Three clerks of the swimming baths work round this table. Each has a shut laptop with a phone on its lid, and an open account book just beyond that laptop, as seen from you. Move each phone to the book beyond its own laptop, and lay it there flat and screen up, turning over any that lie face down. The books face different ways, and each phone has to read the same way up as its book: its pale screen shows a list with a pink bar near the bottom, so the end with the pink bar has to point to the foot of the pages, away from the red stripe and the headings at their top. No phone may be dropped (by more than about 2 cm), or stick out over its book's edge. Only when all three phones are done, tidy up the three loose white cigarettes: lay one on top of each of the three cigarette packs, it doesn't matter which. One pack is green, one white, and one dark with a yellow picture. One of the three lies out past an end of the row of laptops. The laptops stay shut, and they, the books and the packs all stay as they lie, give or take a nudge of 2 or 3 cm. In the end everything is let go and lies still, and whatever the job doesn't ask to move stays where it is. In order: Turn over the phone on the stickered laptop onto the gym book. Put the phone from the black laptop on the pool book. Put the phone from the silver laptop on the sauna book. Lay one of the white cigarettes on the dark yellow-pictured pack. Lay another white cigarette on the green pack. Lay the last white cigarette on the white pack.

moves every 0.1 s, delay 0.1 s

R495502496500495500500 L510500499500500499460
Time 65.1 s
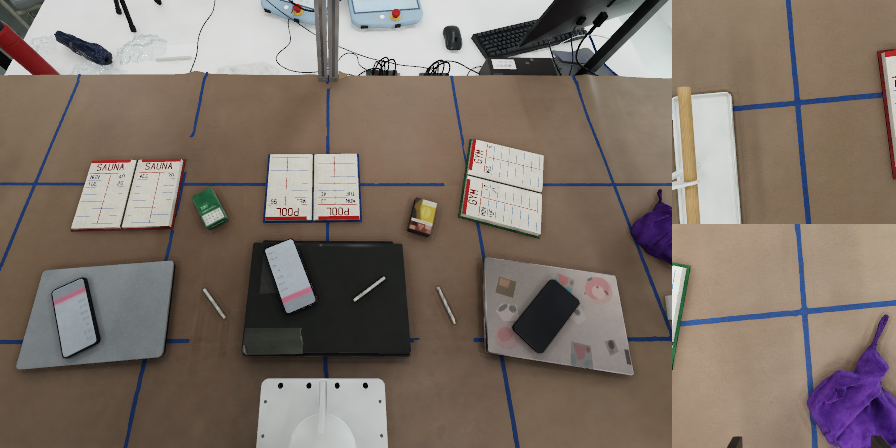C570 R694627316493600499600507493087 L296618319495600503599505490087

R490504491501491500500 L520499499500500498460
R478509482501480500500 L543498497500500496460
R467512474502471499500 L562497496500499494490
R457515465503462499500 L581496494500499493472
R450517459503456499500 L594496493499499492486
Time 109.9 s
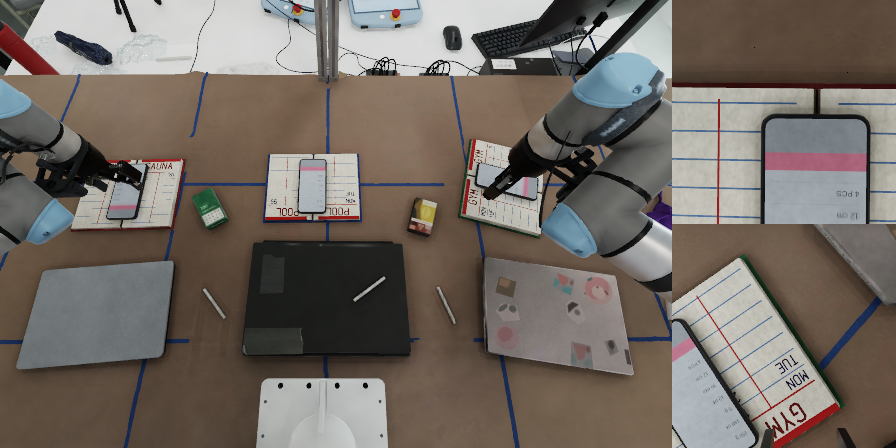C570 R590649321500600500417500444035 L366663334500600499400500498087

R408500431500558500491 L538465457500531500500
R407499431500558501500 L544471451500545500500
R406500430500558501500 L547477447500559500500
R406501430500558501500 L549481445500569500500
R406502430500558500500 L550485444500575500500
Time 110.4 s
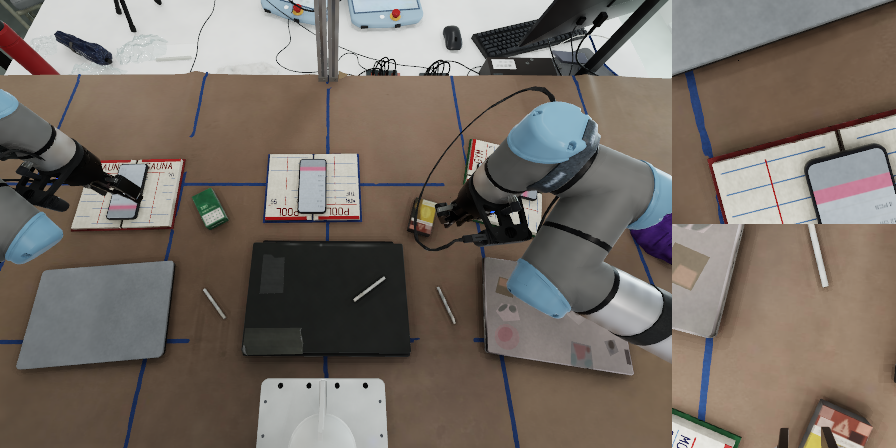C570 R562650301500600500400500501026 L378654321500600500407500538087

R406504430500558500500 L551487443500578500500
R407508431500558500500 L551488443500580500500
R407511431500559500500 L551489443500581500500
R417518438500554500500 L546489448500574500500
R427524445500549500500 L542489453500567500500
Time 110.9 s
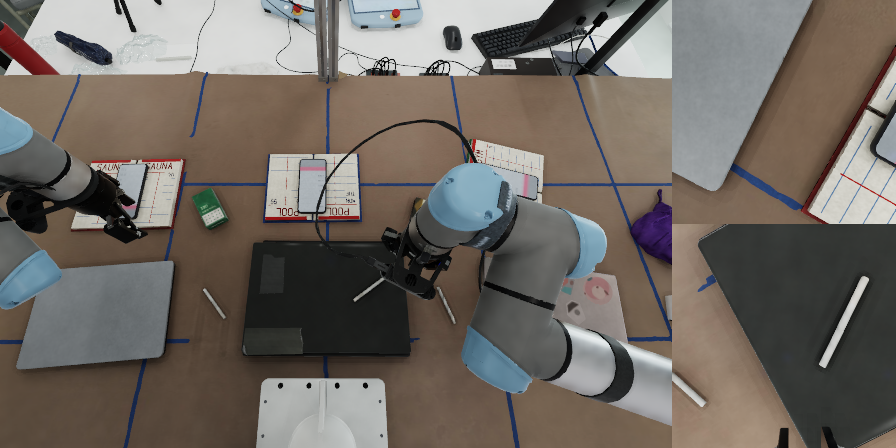C570 R537652283500600500415500552026 L391650306500600500457500590087

R448526461500537500500 L532490464500552500500
R465525473500528500500 L523492473500539500500
R479518485500517501500 L515495483500524500500
R488512492500510500500 L508497490500514500500
R494506496500505500500 L504499494500507500500
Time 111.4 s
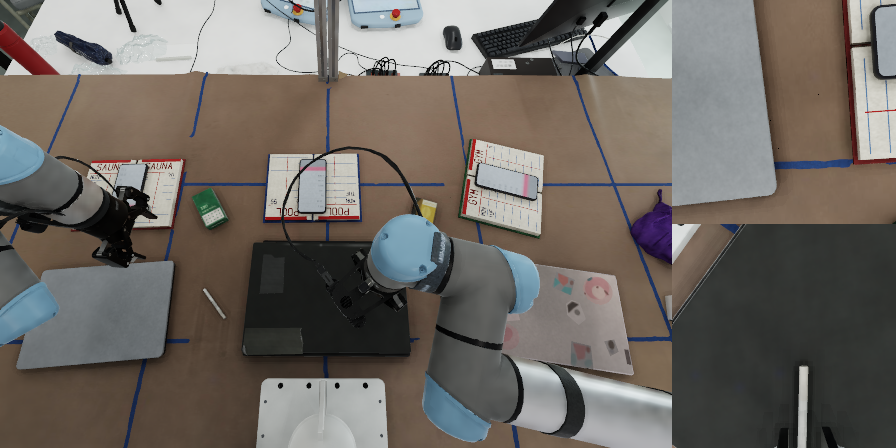C570 R521659271500600500441500581026 L401647296500600500509500600087

R497503499 L502500497500504500500
R498501500 L501500498
hold
hold
hold
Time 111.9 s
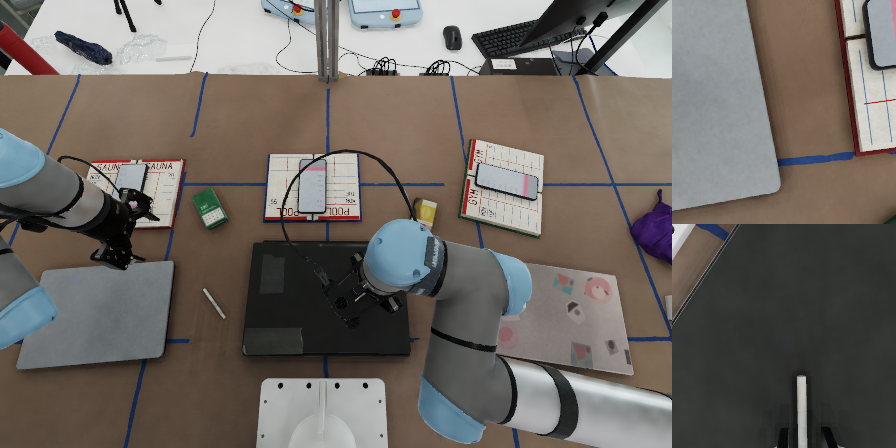C570 R521660271500600500443501582026 L401647295500600500513500599087

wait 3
R501501499
R501502499500499500500
R501502499
R501503499
R502504499500498500500
R502504499
R502504499
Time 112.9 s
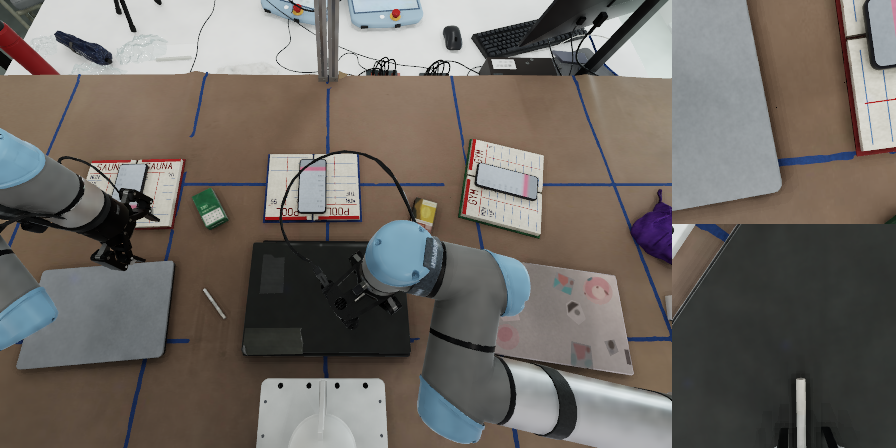C570 R520660270500600500442500581026 L401647295500600500513500599087

R502504499
R501504500
R501505500
R501505500
R501505500
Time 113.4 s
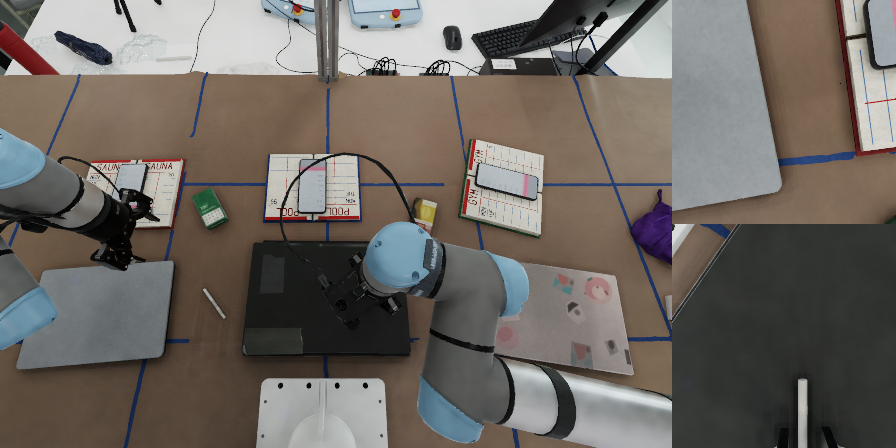C570 R521661270500600500441500581026 L401647295500600500513500599087

R501505500
R501504500
R502504500
R502504500
R502504499
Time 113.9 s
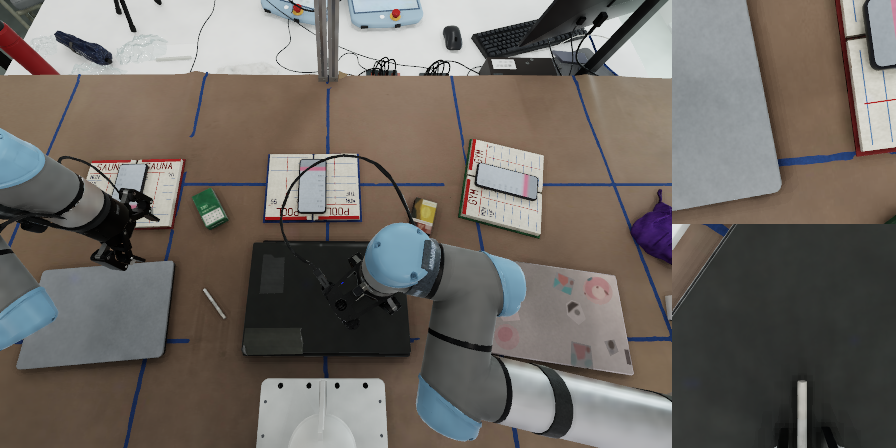C570 R520662271500600500441500581026 L401647295500600500512500599087

R501503499
R501503499
R501503500
R500500500
hold
R500499500
R501498500
R501498500
hold
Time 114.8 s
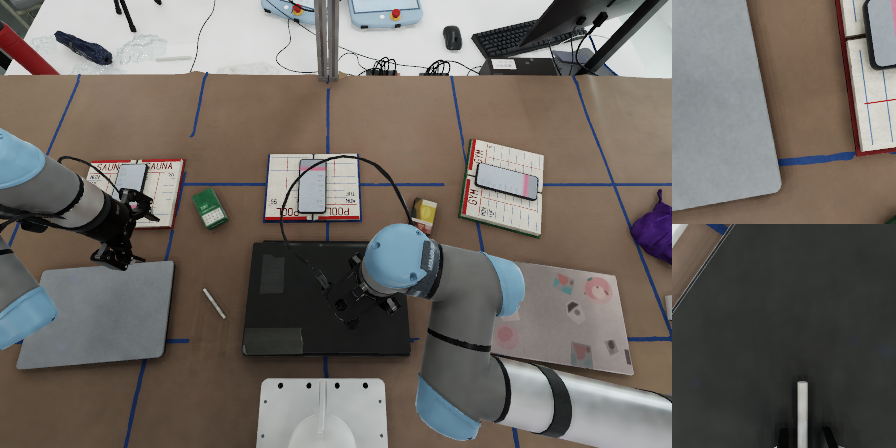C570 R520663270500600500441500581026 L401647295500600500513500599087

hold
hold
hold
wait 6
R500501500500500500473
R500501500500500500473
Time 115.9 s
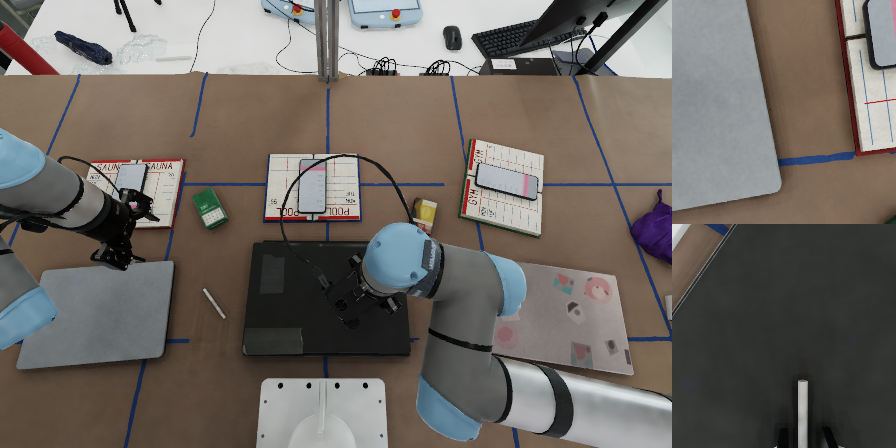C570 R521662270500600500441500581026 L401647295500600500513500599087

R500501499500500500473
hold
R502491502500500500487
R505482506500500500495
R518473523500497500495
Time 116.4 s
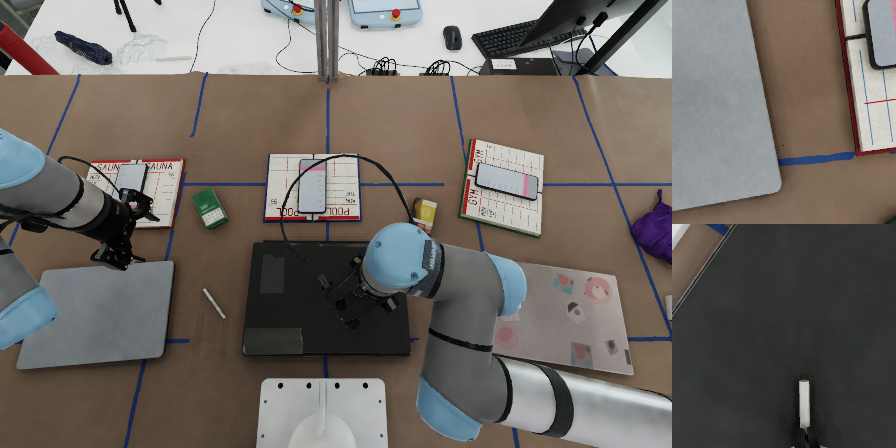C570 R521662271500600500441500581005 L401647295500600500513500599087

R531466540500493500495
R546471559500486500495
R557477572500479500495
R564488581500473500495
R568498586500469501495
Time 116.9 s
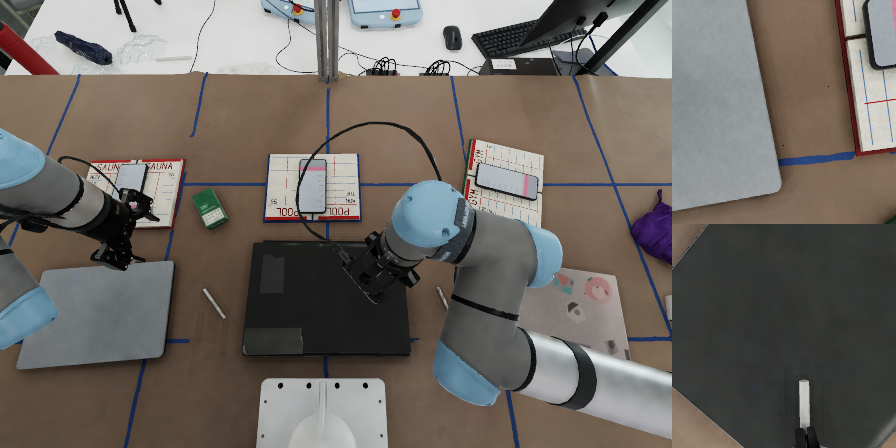C570 R532653286500600500431500573005 L401647295500600500513500599087

R570510589500466500495
R571519589500465500495
R563527579500467500495
R556533569500470500495
R540532550500477500495
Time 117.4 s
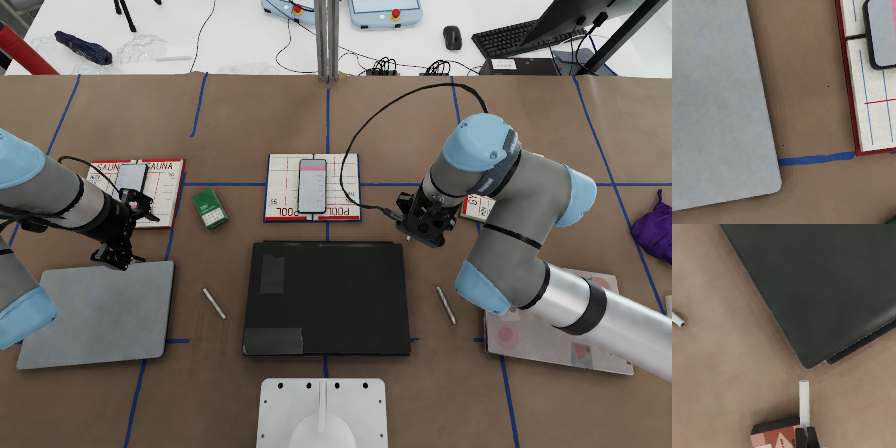C570 R552658311500600500411500545005 L401647295500600500513500599087

R528529533500483500495
R516521519500489500495
R508513510500494500495
R504507506500497500495
R501503503
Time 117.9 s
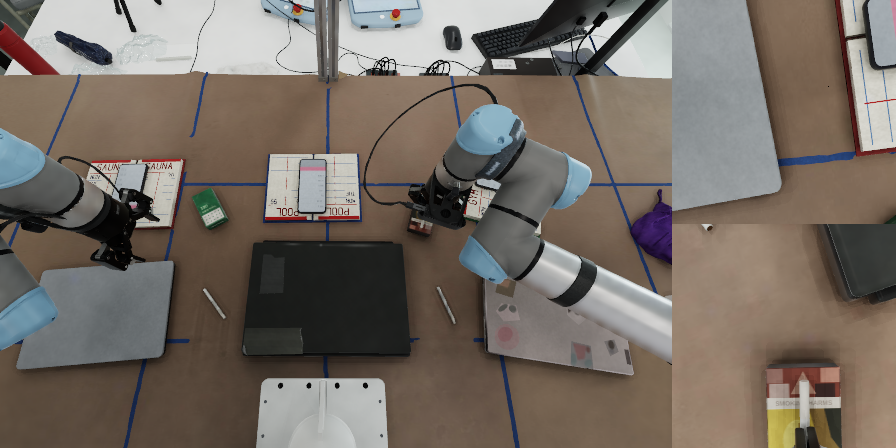C570 R559665319500600500405500532005 L401647295500600500513500599087

R500500502
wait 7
R500501499
R499501498
R499502497500499501495
R499502497
R498503496
R498503495
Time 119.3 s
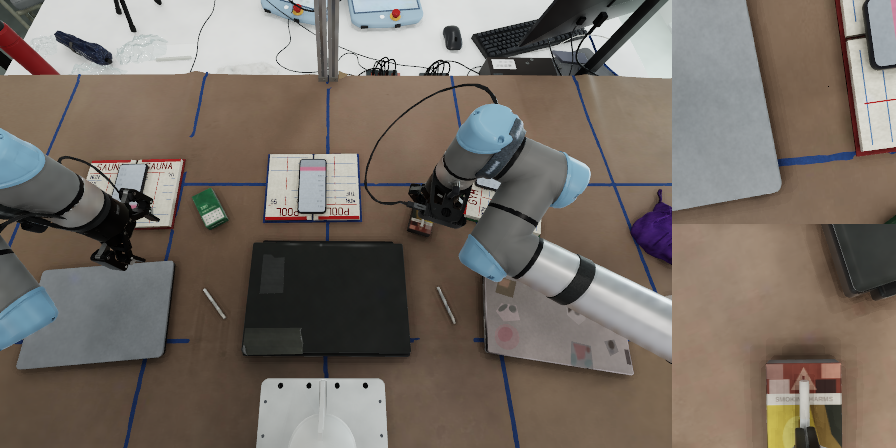C570 R559666319500600500405500531005 L401647295500600500513500599087

R498503494500498500495
R498503494
R499503495
R499504497
R500503498
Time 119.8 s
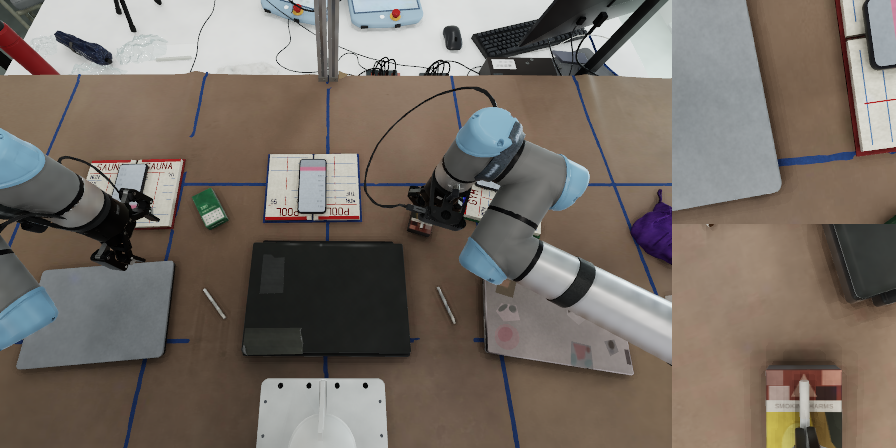C570 R559666318500600500405500530005 L401647295500600500513500599087

R500503498
R500502498
R500503498
R500502498
R500502498
R501502499
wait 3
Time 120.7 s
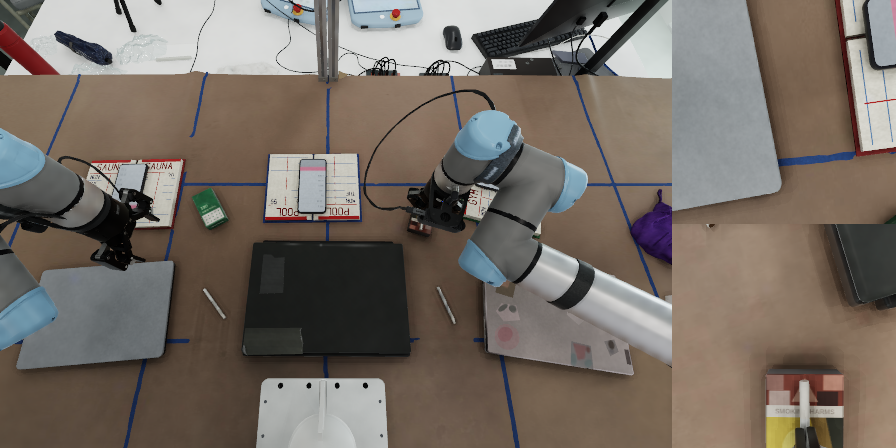C570 R559667318500600500404500529005 L401647295500600500513500599087

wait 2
R500499500500500500522 L506504493500504500460
R500499500500500500522 L512507487500507500460
R500494500500500500522 L525513472500516500460
R500489500500500500522 L537517460500524500490
R499478500500500500510 L548521447500532500460
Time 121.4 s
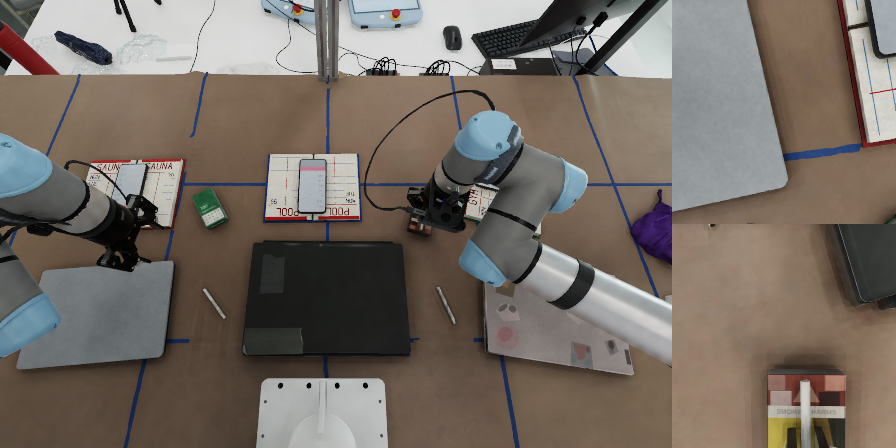C570 R559667317500600500404500529027 L405649291500600500520500598058

R499467500 L556524438500537500468
R500458498499506500500 L561530434500540499479
R501452495499511500500 L563535432500542499480
R502455489497520499500 L554542441500539499493
R502460485496527498500 L545546451500536499500
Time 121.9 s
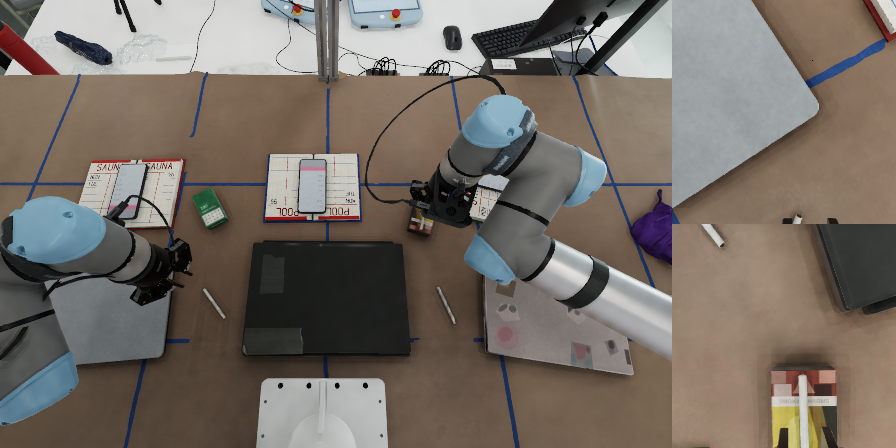C570 R559658317500600499406501533026 L420657274500600500553500585026

R502469486496526498500 L530542466500528500500
R502476489497523498500 L519535479500521500500
R501484493498515499500 L511524488500513500500
R499489497499509500500 L506515494500507500500
R499493499500505500500 L503508497500504500500
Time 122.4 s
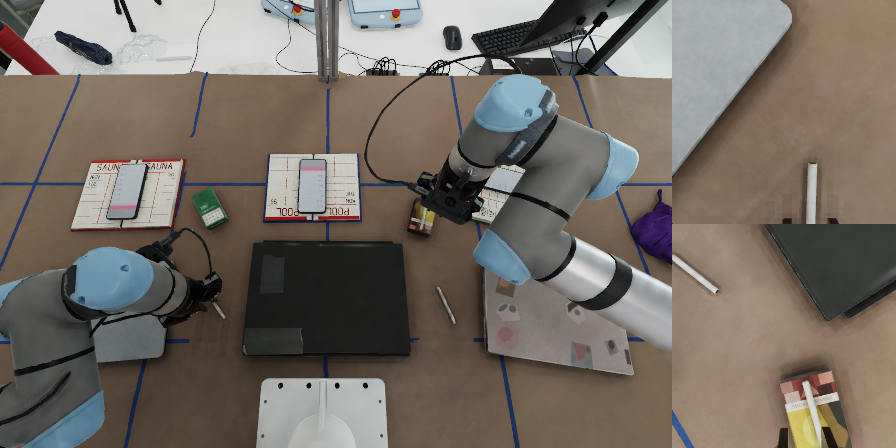C570 R560649313502600495416504555026 L429669264500600500575500566026

R498495500 L501504499
R498496501
R498497501
R498497501
R499498501
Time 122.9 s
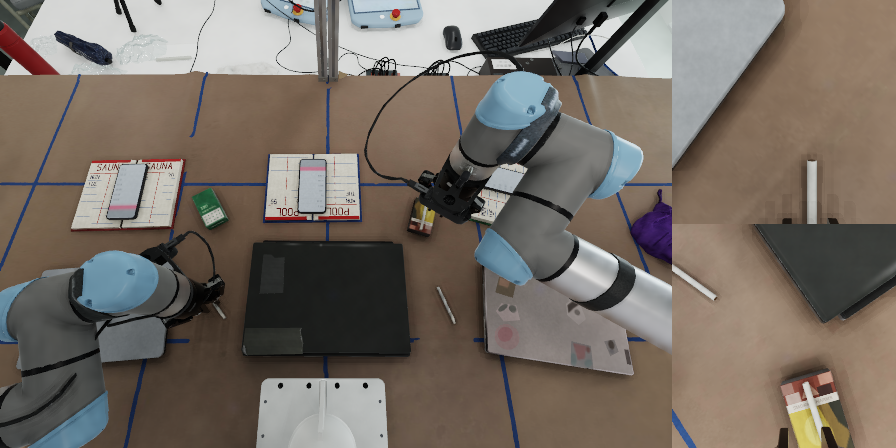C570 R560648312502600495418504557026 L429670264500600499576500565026

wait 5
L500501500
L501502501500499500500
hold
L501502501
L501503501
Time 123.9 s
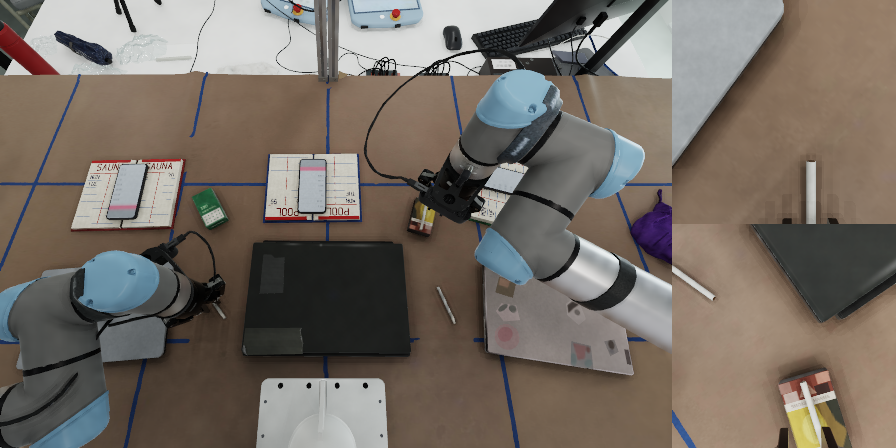C570 R559648313502600495418504557026 L429670264500600500576500565026

L500502501
L500503501
L500503500
L500503500
L500504500
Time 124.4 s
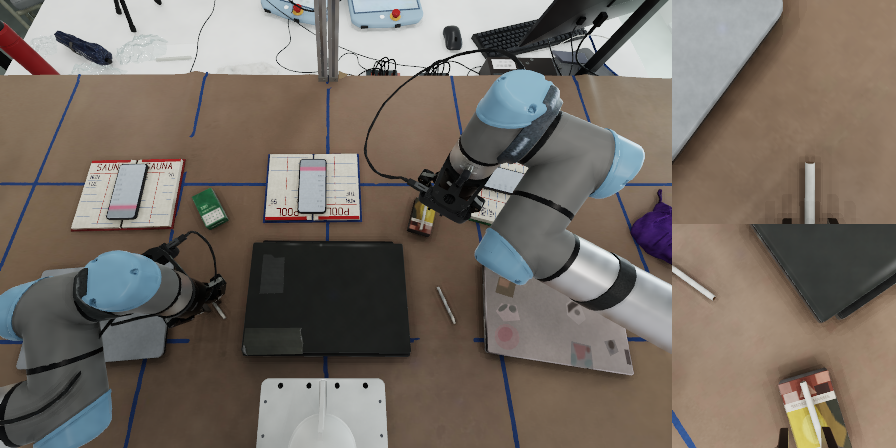C570 R559648313502600495418504557026 L430671264500600500575500566026

L500504500
L500504500
L500504500
L500503500
L500503500
